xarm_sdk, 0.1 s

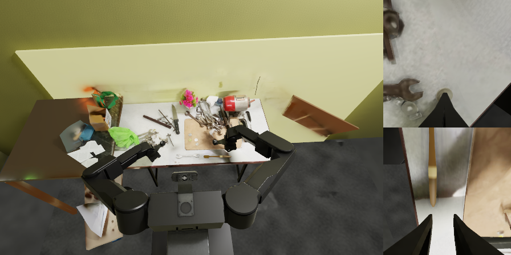R 445 -263 78, 0 0 -100, 100 -1 0, 25. L 442 206 18, 14 -18 -97, -81 -59 -1, 0. Camera -195 -30 1263, 57 0 -82, -4 -100 -2
right.set_servo_cartesian([444.7, -262.9, 77.6, 179.9, -0.1, 89.3])
right.set_gripper_position(213)
left.set_servo_cartesian([441.5, 205.9, 17.9, -179.4, -12.9, -54.1])
left.set_gripper_position(0)

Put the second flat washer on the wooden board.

right.set_servo_cartesian([444.6, -262.9, 77.3, 180.0, 0.0, 89.3])
right.set_gripper_position(214)
left.set_servo_cartesian([444.8, 207.9, 33.0, -179.1, -13.7, -47.8])
left.set_gripper_position(306)
